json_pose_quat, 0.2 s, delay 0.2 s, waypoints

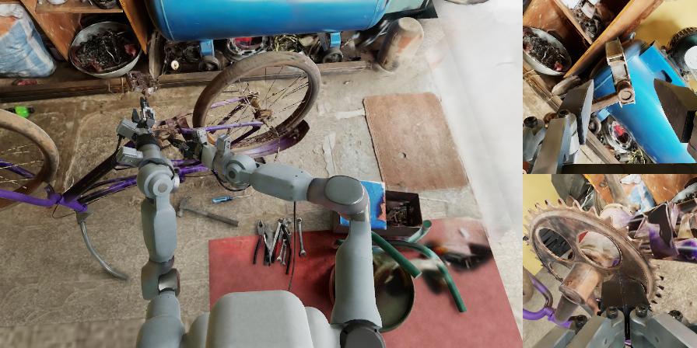R 658 282 524, 50 84 -18, 64 -51 -57, 0. L 705 345 671, 95 29 -15, 30 -64 71, 51. Camera 66 -7 1555, 40 -2 -92, -5 -100 0
{"right": {"position": [0.658, 0.282, 0.524], "rotation": [0.470, -0.754, -0.157, -0.433], "gripper": 0.000}, "left": {"position": [0.705, 0.345, 0.671], "rotation": [0.162, 0.647, 0.393, 0.633], "gripper": 0.051}}

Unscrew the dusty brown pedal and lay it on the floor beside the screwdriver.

{"right": {"rotation": [0.470, -0.753, -0.156, -0.433]}, "left": {"position": [0.768, 0.367, 0.661], "rotation": [0.234, 0.624, 0.446, 0.597], "gripper": 0.050}}
